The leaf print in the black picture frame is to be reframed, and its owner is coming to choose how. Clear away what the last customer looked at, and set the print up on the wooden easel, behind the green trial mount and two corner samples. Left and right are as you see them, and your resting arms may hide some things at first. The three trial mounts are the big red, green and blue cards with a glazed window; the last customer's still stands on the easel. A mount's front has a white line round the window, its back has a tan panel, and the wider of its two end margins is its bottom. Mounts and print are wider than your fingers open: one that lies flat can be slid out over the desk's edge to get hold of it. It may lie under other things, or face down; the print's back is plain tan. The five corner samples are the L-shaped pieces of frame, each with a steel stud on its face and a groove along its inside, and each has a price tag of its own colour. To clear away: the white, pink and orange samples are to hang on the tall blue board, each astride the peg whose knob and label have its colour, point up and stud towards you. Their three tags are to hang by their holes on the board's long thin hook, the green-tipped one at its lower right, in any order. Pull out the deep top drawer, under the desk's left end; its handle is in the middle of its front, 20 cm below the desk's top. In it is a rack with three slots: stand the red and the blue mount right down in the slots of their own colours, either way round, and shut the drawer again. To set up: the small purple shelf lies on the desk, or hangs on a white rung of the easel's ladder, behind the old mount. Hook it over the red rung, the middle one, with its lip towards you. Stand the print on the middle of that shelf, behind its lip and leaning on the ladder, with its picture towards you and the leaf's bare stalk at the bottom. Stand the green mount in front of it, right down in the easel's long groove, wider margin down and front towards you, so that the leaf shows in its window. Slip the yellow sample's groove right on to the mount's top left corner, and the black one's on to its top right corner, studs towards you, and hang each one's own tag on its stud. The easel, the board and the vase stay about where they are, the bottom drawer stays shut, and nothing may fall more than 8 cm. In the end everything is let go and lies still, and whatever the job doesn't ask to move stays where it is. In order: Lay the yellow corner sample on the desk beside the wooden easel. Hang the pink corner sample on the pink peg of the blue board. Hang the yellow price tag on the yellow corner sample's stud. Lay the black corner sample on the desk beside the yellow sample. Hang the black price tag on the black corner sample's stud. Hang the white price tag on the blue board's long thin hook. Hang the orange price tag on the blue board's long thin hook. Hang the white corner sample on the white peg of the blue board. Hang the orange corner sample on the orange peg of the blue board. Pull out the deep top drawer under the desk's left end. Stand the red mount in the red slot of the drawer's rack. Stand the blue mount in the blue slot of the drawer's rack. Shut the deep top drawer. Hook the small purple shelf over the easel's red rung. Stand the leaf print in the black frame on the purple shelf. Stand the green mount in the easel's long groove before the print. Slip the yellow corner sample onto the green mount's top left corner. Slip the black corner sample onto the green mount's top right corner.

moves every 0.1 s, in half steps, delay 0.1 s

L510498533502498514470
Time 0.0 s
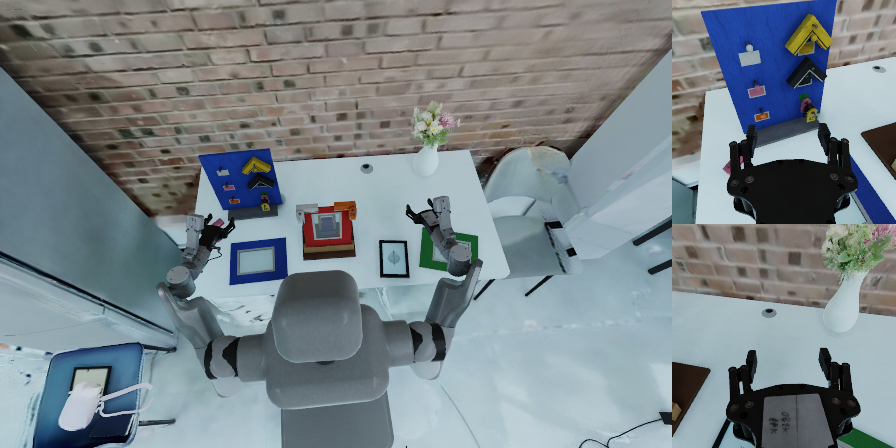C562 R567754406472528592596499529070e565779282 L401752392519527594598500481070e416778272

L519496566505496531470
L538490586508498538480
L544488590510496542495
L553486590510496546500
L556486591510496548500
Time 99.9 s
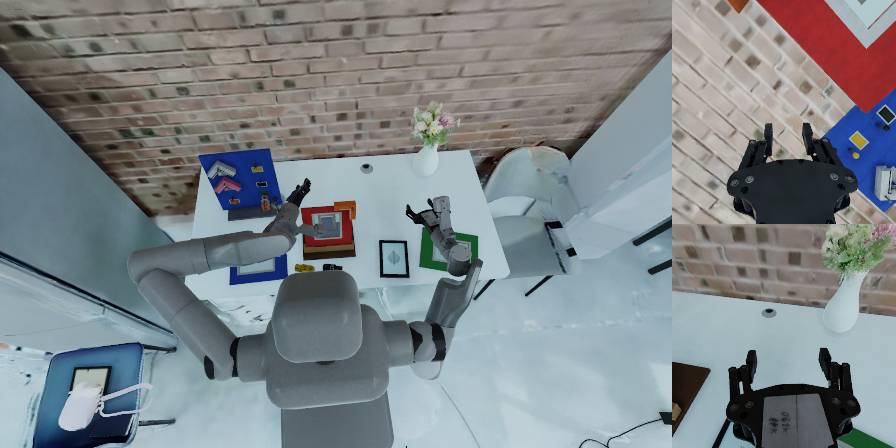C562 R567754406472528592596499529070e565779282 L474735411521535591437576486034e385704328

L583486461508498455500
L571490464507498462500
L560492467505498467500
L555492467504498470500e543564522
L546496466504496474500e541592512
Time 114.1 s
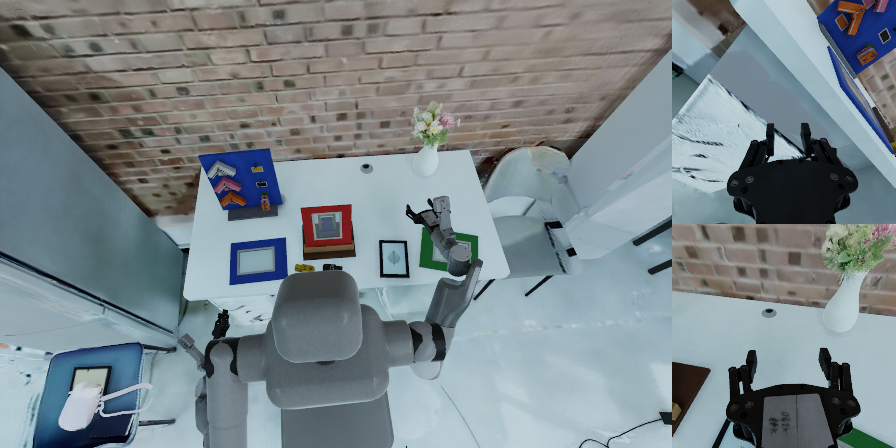C562 R567754406472528592596499529070e565779282 L390826331492522597561424522030e431756222

L519610538494486443500e484556562
L519604538495486445500e485552564
L521600537494488448500
L517584534495488454500
L514570531495488460500
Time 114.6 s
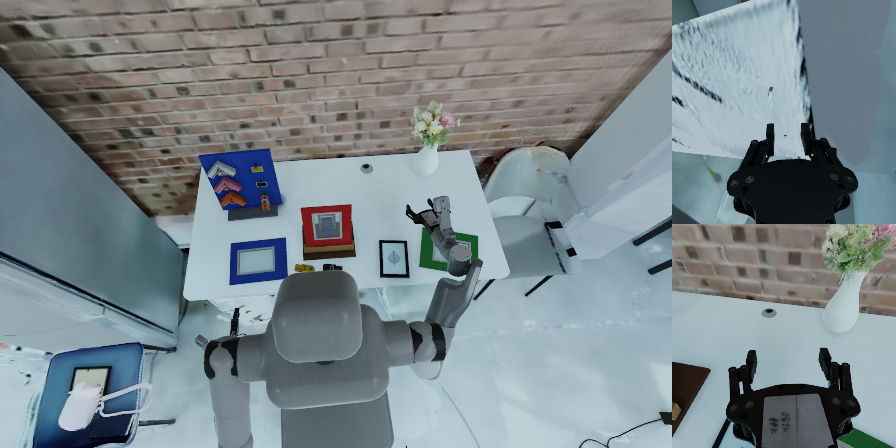C562 R567754406472528592596499529070e565779282 L395853339493531595513406532030e429769237

L508542547498492477500
L502518563500498489500
L499500547
L497498517
hold
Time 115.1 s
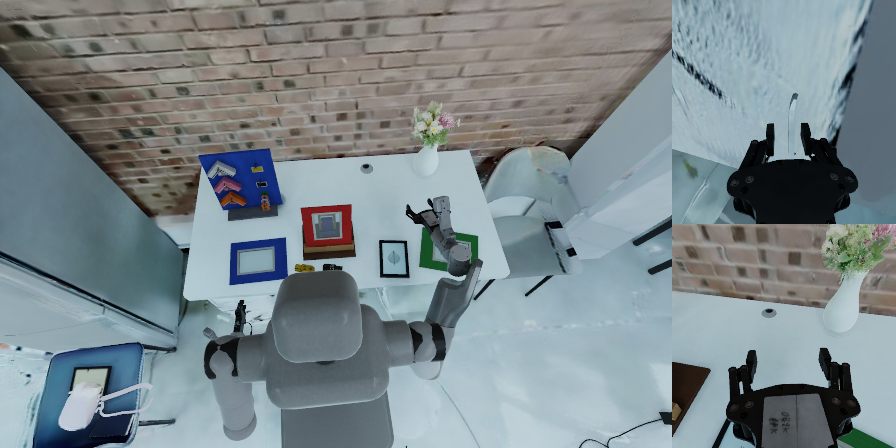C562 R567754406472528592596499529070e565779282 L397861349494534594497406534030e428775248

hold
L499496503
L498496501
L498498501
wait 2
L498498505
L497498508
L499498512
L499500512
L499500512
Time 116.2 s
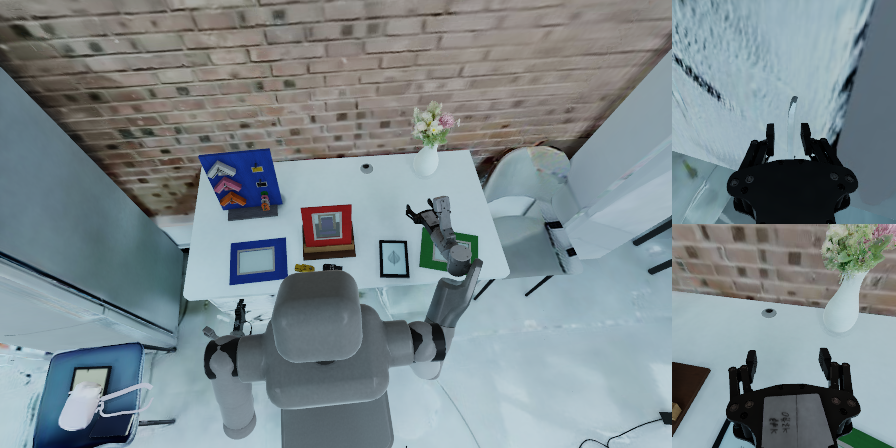C562 R567754406472528592596499529070e565779282 L396861351494534594497406534030e428775249

L498498510
L498498510
L499498512
L499498513e485498500
L500500500
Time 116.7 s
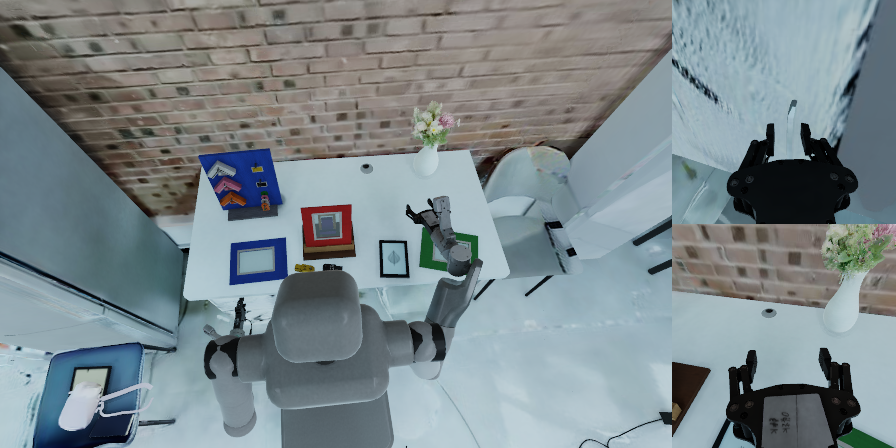C562 R567754406472528592596499529070e565779282 L396862352493534594496406534029e427775250

L500500500500500500500
hold
hold
hold
hold
L500494504501500502486
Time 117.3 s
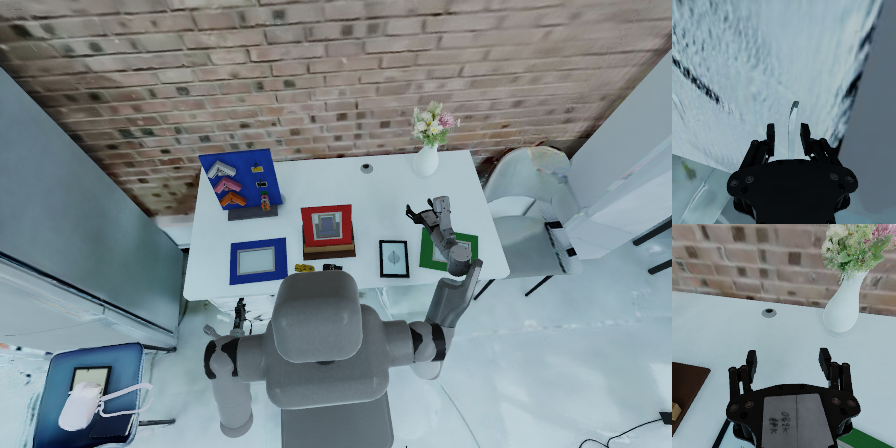C562 R567754406472528592596499529070e565779282 L396862352493535594496406534029e426775250

L499490507501500502486
L500494504501500502475
L500498500501500502482
L500498500500500500492
L498496501502500499493
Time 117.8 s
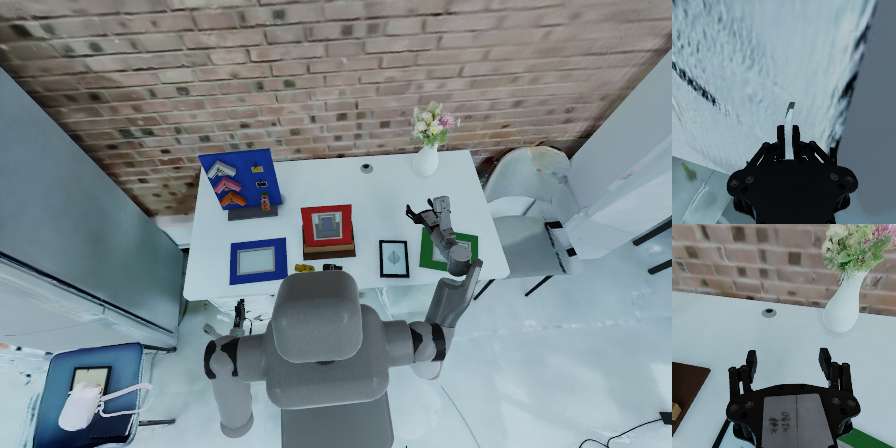C562 R567754406472528592596499529070e565779282 L396861353493535594497406535007e426775249

L498496501502500499493
L500498500502500499493
L501498502
L499496503
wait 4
L502498484
L503498468498500501493
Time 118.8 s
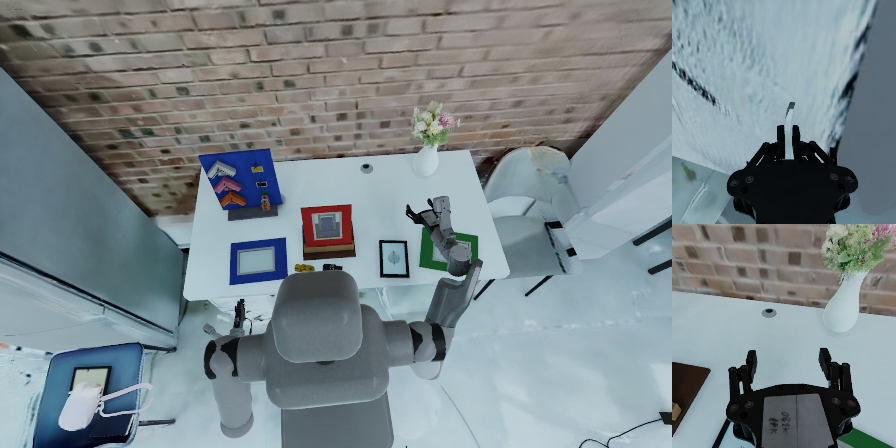C562 R567754406472528592596499529070e565779282 L396861353493535594497406534007e426775249

L505498443
L506498430496500500493
L505500438
L505498438496500500493
L506500434
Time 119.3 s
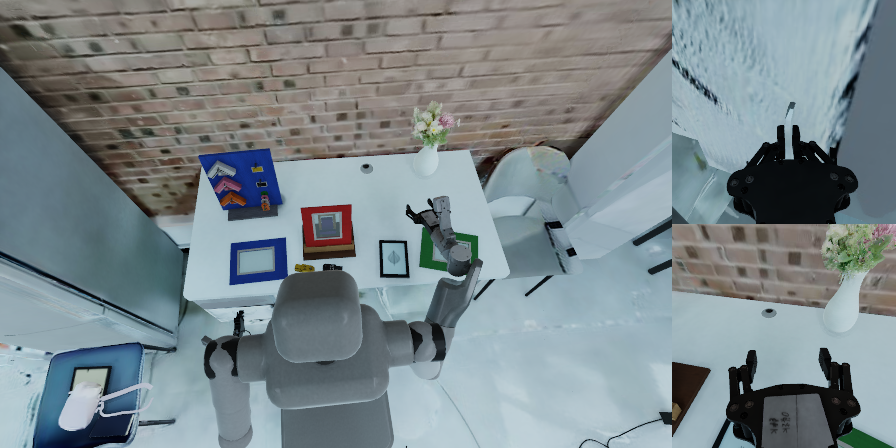C562 R567754406472528592596499529070e565779282 L397861339493538592497407538007e427770240

L505498437497500499493
L506500436496500500493
L506500430
L506498436496500500493e494474468
L506500434e494472468
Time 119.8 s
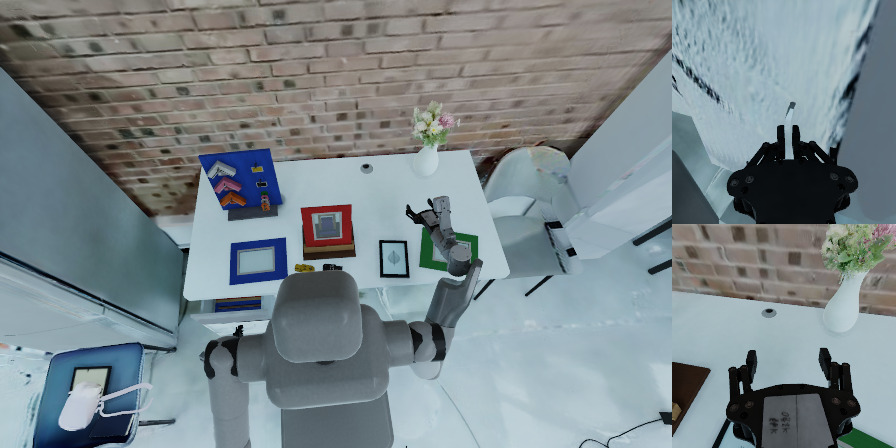C562 R567754406472528592596499529070e565779282 L398861324493540591497409540007e428766233

L507500431496502500493
L506500436
L506500434496500500493
L506500436494500501493
L506500436
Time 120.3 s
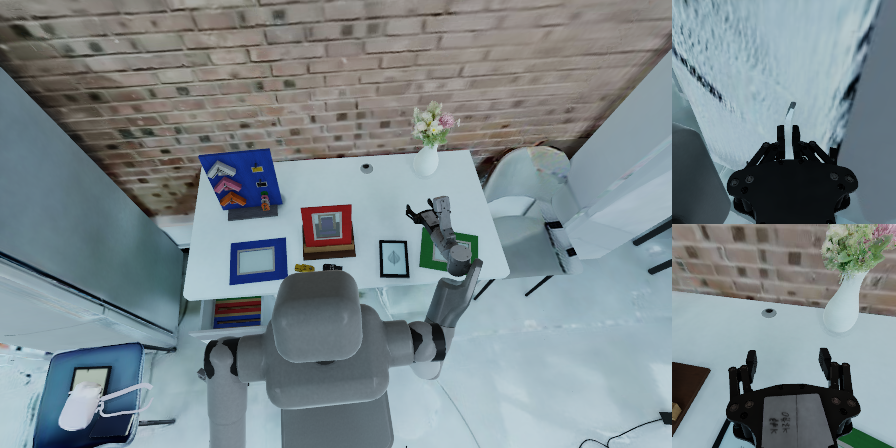C562 R567754406472528592596499529070e565779282 L399861309493544590497410543007e428761227

L504498461
L504498470
L504500470498500501493
L504500465
L504498470e491486489
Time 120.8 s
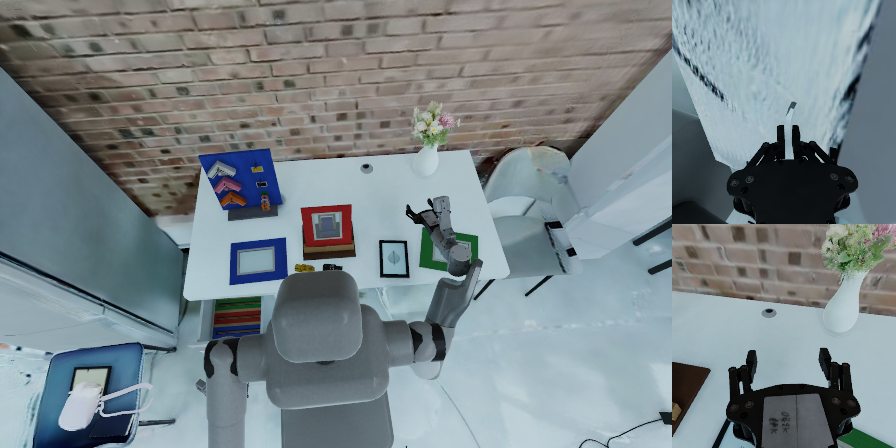C562 R567754406472528592596499529070e565779282 L400861299493546589497411546007e428757223

L503498477497500499493e490488491
L504500479
L503498481
L503498481
L503500481
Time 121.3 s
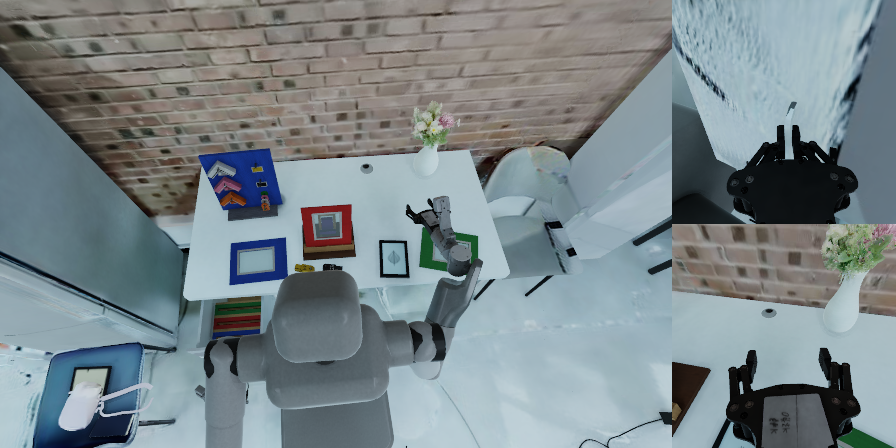C562 R567754406472528592596499529070e565779282 L400861295493547588496412547008e427755222

L502500484
L502498490
L501498493
L502500495
L503500497
